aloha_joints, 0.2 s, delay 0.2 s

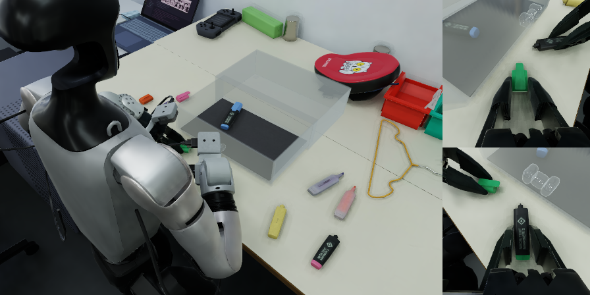R joints -12 -27 34 -35 42 70 -14, 230 -17 13, 48 49 -73, 71 -71 -2, 24. L joints 0 49 -21 -22 -22 32 -35, 246 98 13, 44 -65 -62, -83 -56 1, 25. Camera -181 -432 667, 53 48 -70, 68 -74 0
[0.007, 0.851, -0.370, -0.379, -0.381, 0.550, -0.605, 0.30, -0.203, -0.465, 0.590, -0.616, 0.740, 1.225, -0.240, 0.30]

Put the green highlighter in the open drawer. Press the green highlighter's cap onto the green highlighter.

[0.002, 0.872, -0.349, -0.422, -0.404, 0.590, -0.612, 0.07, -0.211, -0.532, 0.591, -0.646, 0.745, 1.205, -0.174, 0.08]
